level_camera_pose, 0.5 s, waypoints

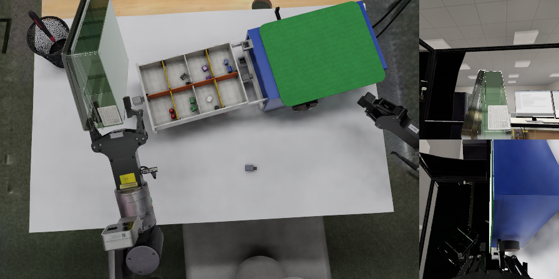R 322 715 204, -77 1 63, 1 100 0, 19. L -156 570 150, -16 -42 89, 99 -2 17, 43. Camera 816, 0 98 17, 100 0 0
R581679301423501563501600500019 L461642287484458589599498517043

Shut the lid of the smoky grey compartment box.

R581679301423500563501600500020 L458642284479458588595514529000
